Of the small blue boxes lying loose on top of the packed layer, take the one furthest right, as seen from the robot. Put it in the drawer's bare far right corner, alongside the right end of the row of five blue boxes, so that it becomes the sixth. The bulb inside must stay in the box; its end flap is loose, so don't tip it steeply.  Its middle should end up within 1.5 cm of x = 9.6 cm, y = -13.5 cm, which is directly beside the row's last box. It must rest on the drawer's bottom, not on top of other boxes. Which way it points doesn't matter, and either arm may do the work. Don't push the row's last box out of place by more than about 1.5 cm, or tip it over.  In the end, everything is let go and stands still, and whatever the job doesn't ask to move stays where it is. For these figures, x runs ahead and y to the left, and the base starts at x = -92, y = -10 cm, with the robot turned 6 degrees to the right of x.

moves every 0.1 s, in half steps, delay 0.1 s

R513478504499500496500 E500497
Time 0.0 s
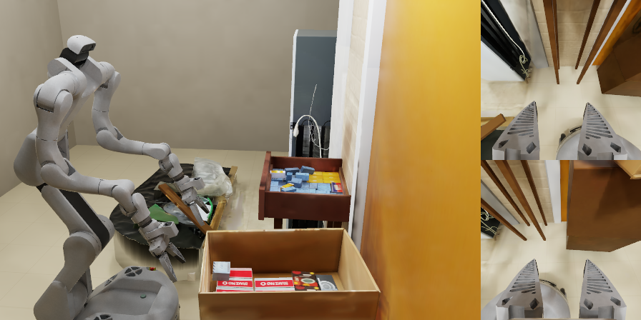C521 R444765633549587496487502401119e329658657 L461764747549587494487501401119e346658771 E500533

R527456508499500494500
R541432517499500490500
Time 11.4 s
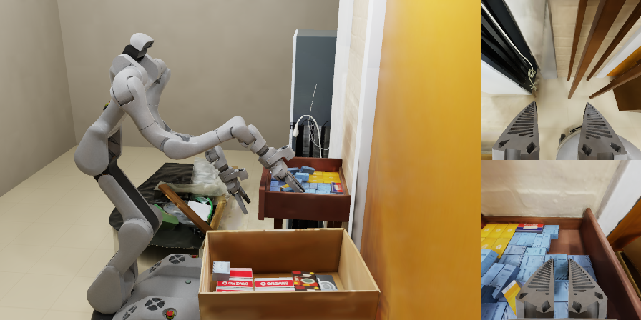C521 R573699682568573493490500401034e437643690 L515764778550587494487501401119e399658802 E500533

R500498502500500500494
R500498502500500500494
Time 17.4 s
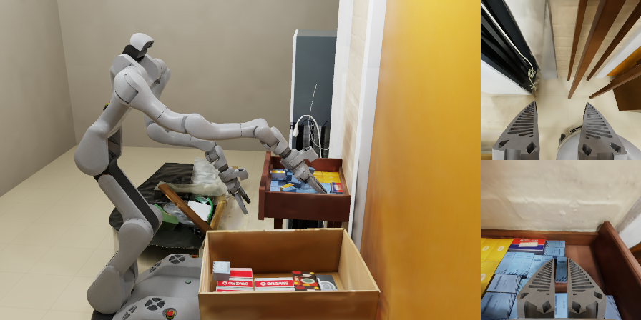C521 R597700685568573494491500400031e458622687 L515764778549587494487501401119e399658802 E500533

R474430501501502494524
R468428502500502488524
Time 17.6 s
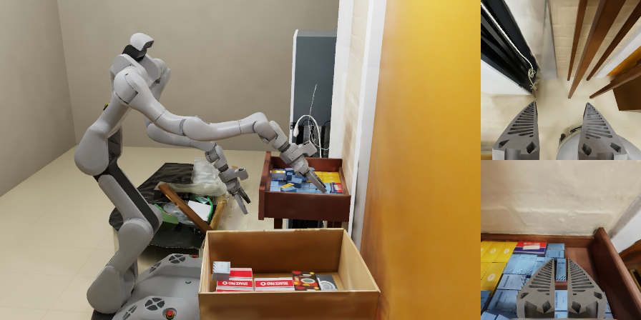C521 R595693685569572494491500400036e455626687 L515764778549587494487501401119e399658802 E500533

R466452503499500490531
R472470500499500492521
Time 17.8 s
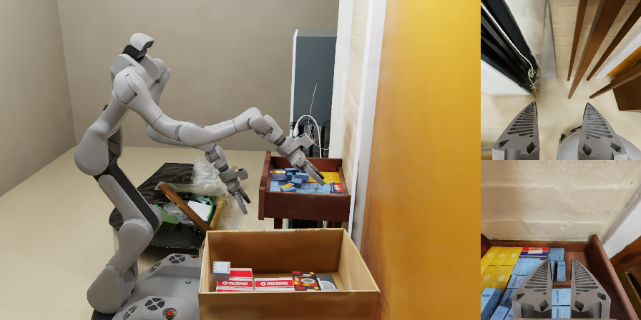C521 R593685685572569493490500400056e451631686 L515764778549587494487501401119e399658802 E500533

R483488496499500496511
R489504495
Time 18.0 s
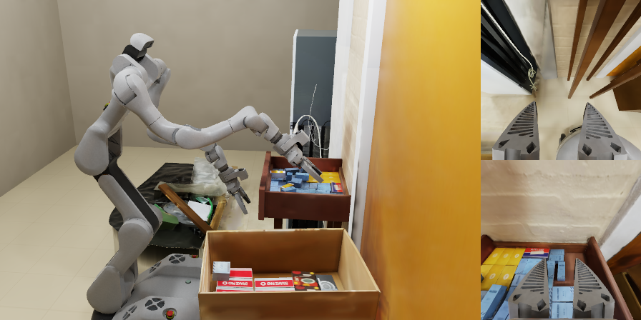C521 R591682686574567493491500400070e449634686 L515764778549587494487501401119e399658802 E500533

R496506497
R496506499
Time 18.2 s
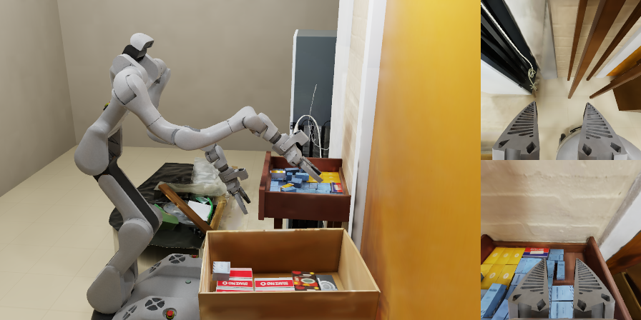C521 R590682685574566493491500400071e448635686 L515764778549587494487501401119e399658802 E500533

R496504499
R496504499
R496504499
R498506498
R498506498
R498504498
R498504498
R498504498
R498504498
R498504498
hold
